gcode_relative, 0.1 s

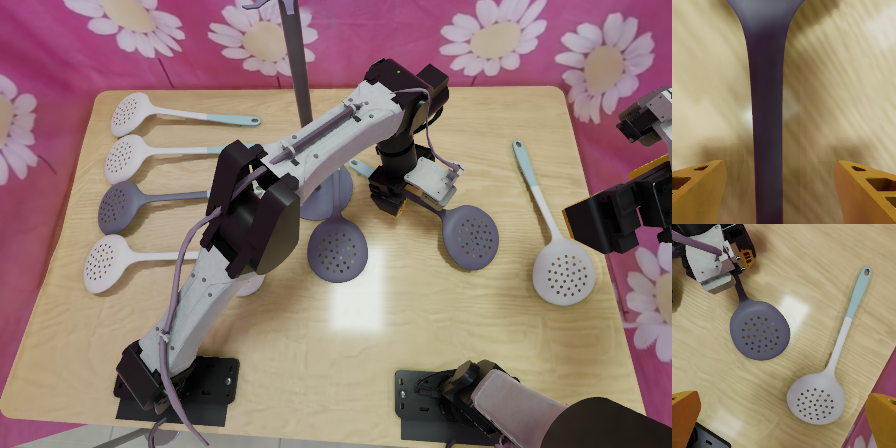R 244 -336 257, 39 25 -89, 51 -86 -2, 94. L 338 -149 31, -24 -29 -93, -82 57 3, 61. Camera 64 -47 614, 34 5 -94, 6 -100 -3

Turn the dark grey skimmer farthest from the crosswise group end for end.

T2 G91 G1 X-0.1 Y0.1 Z-0.6 A0.0 B0.0 C0.0 S59.6
